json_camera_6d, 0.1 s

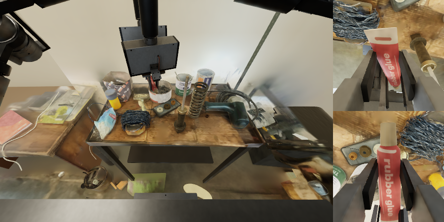R -50 -96 440, -5 56 82, -94 26 -23, 18. L -69 -143 462, 5 86 50, 98 -15 15, 21. Base. Head 0 48. Camera 496, 0 -67 -74
{"right": {"position": [-0.050, -0.096, 0.440], "rotation": [0.343, 0.784, -0.517, -0.938, 0.259, -0.230], "gripper": 0.018}, "left": {"position": [-0.069, -0.143, 0.462], "rotation": [-0.199, -0.485, 0.851, 0.979, -0.146, 0.145], "gripper": 0.021}, "base": [0.000, 0.000, 0.000], "head": [0.000, 0.838]}

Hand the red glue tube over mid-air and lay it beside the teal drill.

{"right": {"position": [-0.050, -0.096, 0.440], "rotation": [0.343, 0.784, -0.517, -0.938, 0.259, -0.230], "gripper": 0.004}, "left": {"position": [-0.069, -0.143, 0.462], "rotation": [-0.199, -0.485, 0.851, 0.979, -0.146, 0.145], "gripper": 0.016}, "base": [0.000, 0.000, 0.000], "head": [0.000, 0.837]}
